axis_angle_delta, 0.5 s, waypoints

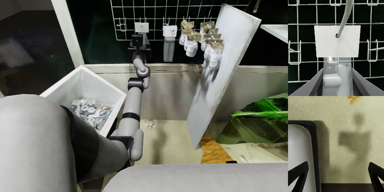R 189 -301 280, 14 -9 -99, 1 -100 9, 89. L 723 75 722, 91 -13 39, -14 -99 -1, 40. Base. Camera 64 64 1012, 70 1 -72, -1 -100 -2

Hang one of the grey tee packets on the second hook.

right position: 0.0 0.0 0.0; rotation: -0.69 0.72 0.03 0.1
left position: 0.5 0.0 -0.1; rotation: 0.04 -0.94 0.35 1.0; gripper: 0.0
base: 0.0 0.0 0.0
